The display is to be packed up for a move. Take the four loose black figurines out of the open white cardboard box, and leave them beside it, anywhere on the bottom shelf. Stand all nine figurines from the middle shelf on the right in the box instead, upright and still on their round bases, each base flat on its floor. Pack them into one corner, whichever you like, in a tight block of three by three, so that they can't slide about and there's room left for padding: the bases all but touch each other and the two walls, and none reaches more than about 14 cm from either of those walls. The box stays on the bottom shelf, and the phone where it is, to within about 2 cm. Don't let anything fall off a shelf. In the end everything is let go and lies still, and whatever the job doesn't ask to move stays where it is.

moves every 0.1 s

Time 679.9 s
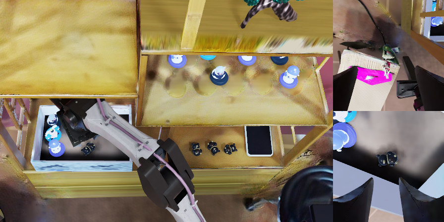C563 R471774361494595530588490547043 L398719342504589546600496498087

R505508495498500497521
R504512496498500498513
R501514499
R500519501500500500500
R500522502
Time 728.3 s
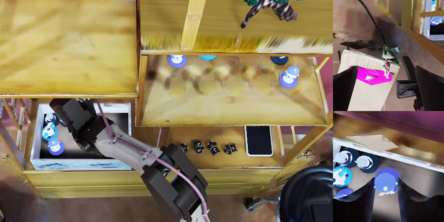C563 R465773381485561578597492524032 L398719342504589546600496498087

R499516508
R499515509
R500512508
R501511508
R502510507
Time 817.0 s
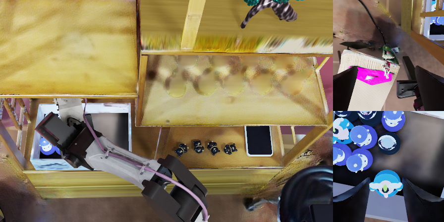C563 R467776360496576565597489519049 L398719342504589546600496498087

R498504515503509504490
R498503514504507504490
R499502514504507504490
R501502513503506503490
R503505511503506501490
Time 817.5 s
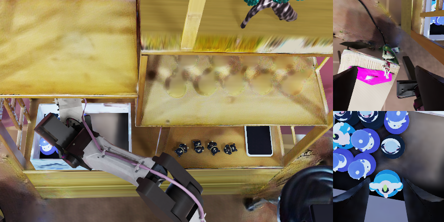C563 R465779361495576565598492517049 L398719342504589546600496498087

R503506511502506501490
R503506511502506501490
R503504511503506501490
R503500511503505502490
R504497510503505502490
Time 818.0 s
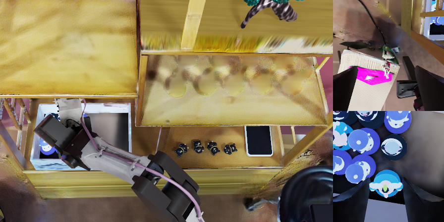C563 R464782361496576565598492516049 L398719342504589546600496498087

R505497510503505501490
R505497509503505501490
R505497509503505501490
R505497508503504501490
R504498505502503500490
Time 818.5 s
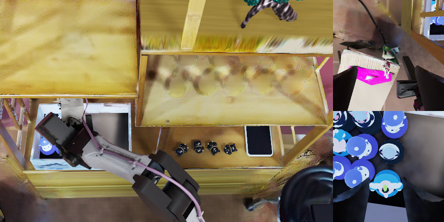C563 R465781363497575566599493512049 L398719342504589546600496498087

R503499502
hold
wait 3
R501505500499500499490
R502510500498500498490
R502513501498500497490
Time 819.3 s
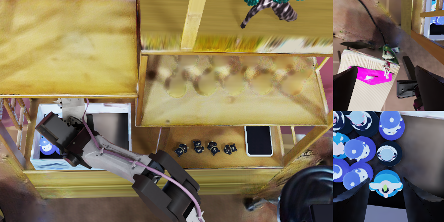C563 R466782364499574567599492511049 L398719342504589546600496498087

R502515501498500497490
R501513501498500498490
R500507504
R499504506
R496502507500501500490
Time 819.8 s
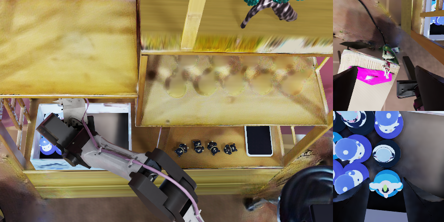C563 R466785364501575566599490510049 L398719342504589546600496498087

R494501508
R494501508
R495502506
R496501505
R496501505
R496502505
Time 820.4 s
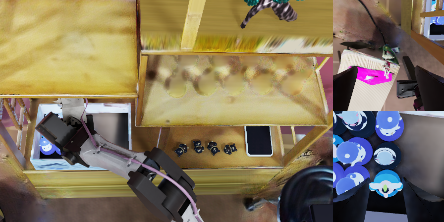C563 R466785365501575566599490510049 L398719342504589546600496498087

R496501505
R497502503
R498502501
hold
hold
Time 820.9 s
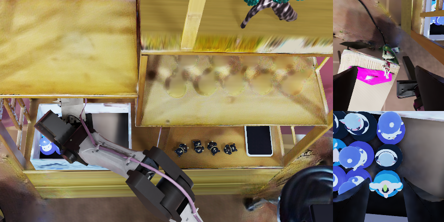C563 R465785366501575566599490509049 L398719342504589546600496498087

hold
R497501498500499501490
R495501497
R495501497
R495501497
R495501497
R496501497
R496501497
R497501498
R498501499
R498501499
R498501499
R498501498
R499501498
R499501499
R499501498
R499501498499499500514
R499501498499499500506
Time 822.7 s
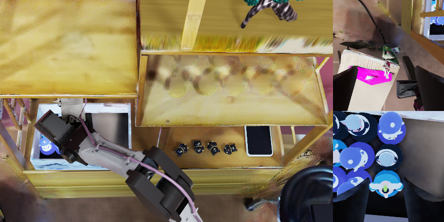C563 R465785367501575566599490509050 L398719342504589546600496498087

R499501498
R499497499
R500496499
R500496500
R500496500
R500496499
R500496500
R501486499502499502500
R502476497503499504500
R502460496505499507500
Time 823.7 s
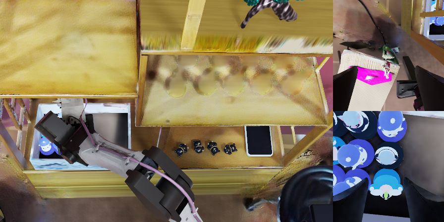C563 R465786366501576565599491510054 L398719342504589546600496498087

R501445497508499510500
R502449491509498508500
R507462483507497504500
R512475471510494500500
R514479466515492499500
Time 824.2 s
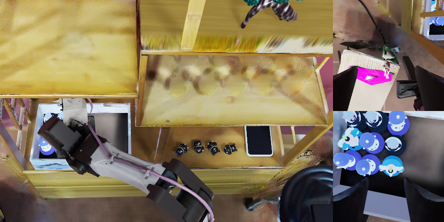C563 R464773358488570571599501516054 L398719342504589546600496498087

R515476470518492499500
R515473479518494499500
R517471480520494499500
R519471475523493499500
R518475478520495498500
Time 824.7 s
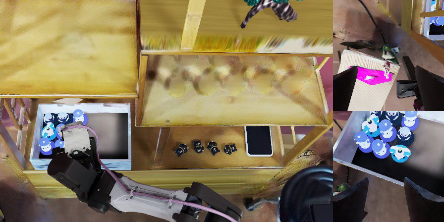C563 R465764344472551581595503531054 L398719342504589546600496498087

R518481488515498496500
R517487498511501496500
R515490499508502497500
R513488498508502498500
R511487497508501500500
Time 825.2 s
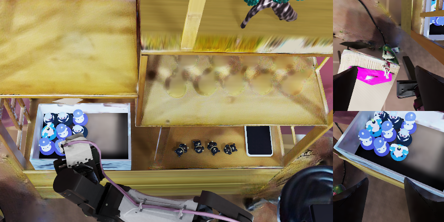C563 R467761341469544584594499535054 L398719342504589546600496498087

R511488497507501500500
R512490499506502499500
R511492501505503499500
R510492503504503499500
R510493503504503499500
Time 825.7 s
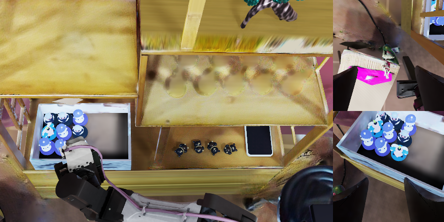C563 R468760339468541585593498537054 L398719342504589546600496498087

R509493503504503499500
R509493503504503499500
R507493503503503500500
R505496502
R503499501
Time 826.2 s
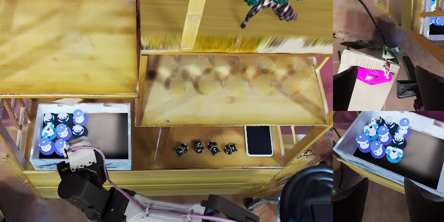C563 R470758340470539587594496534054 L398719342504589546600496498087

hold
hold
hold
hold
hold
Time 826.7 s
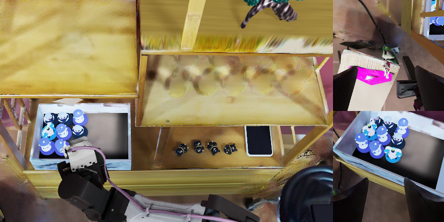C563 R470758340470538588594496534054 L398719342504589546600496498087

hold
hold
hold
hold
hold
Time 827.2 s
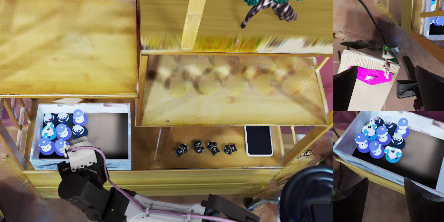C563 R470758340470538588594496534054 L398719342504589546600496498087

hold
hold
hold
hold
